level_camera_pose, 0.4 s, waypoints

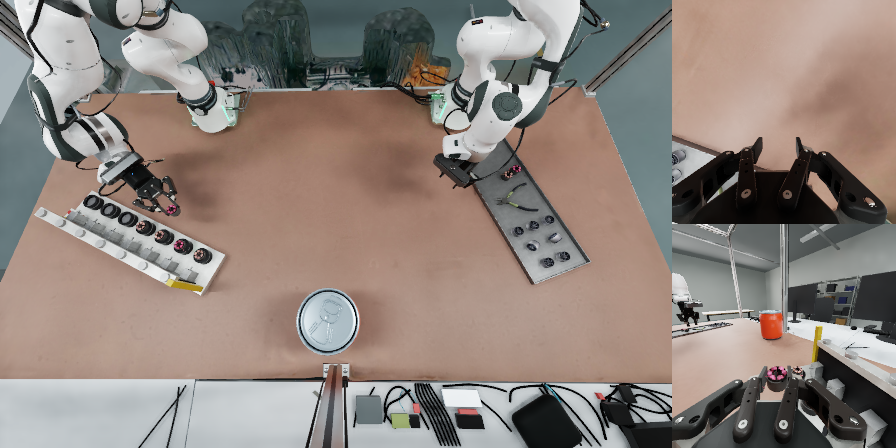R -553 774 331, 72 23 -66, -67 -1 -74, 36. L 391 835 460, -1 100 -1, -65 0 76, 58. Camera 943, -2 94 33, 100 2 0
R362693333572523434433499426036 L598709365499600499435500576058

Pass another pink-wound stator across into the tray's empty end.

R404689334584522451450500414000 L559701355500600500417500556058
